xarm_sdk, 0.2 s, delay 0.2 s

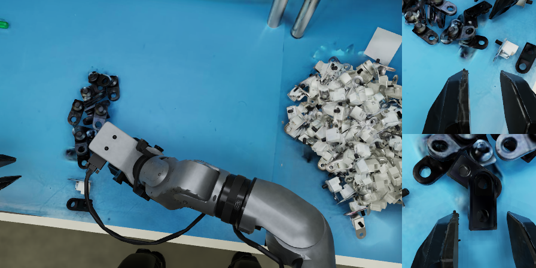R 275 141 17, 27 58 -77, 91 -42 0, 35. L 217 277 108, 37 -67 -64, -87 -50 1, 21. Camera 173 -9 837, 18 3 -98, 15 -99 0
right.set_servo_cartesian([275.2, 140.7, 16.8, -179.7, -39.4, 64.7])
right.set_gripper_position(368)
left.set_servo_cartesian([217.4, 276.7, 107.6, 178.8, -50.1, -59.2])
left.set_gripper_position(228)

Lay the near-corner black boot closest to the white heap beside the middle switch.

right.set_servo_cartesian([275.3, 140.4, 16.4, -179.7, -39.3, 64.8])
right.set_gripper_position(360)
left.set_servo_cartesian([217.7, 279.3, 106.5, 178.6, -49.7, -58.3])
left.set_gripper_position(232)
